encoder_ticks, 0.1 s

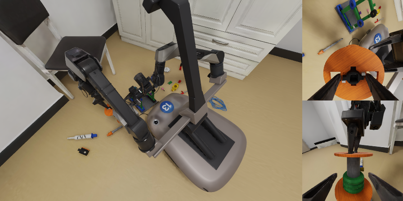R joints 68 149 -85 -49 -6 -12, 213 254 380, 28 85 -44, 88 -41 -24, 68. L joints 7 113 -80 60 -12 50, 256 329 394, -51 -20 -84, -52 -70 48, 52. Camera -182 429 1061, 38 -38 -85, -71 -71 0
2822,3744,1076,1486,1985,1915,68,2123,3330,1137,2735,1914,2618,52

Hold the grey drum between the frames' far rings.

2822,3764,1037,1503,1977,1920,68,2123,3330,1136,2735,1914,2618,10
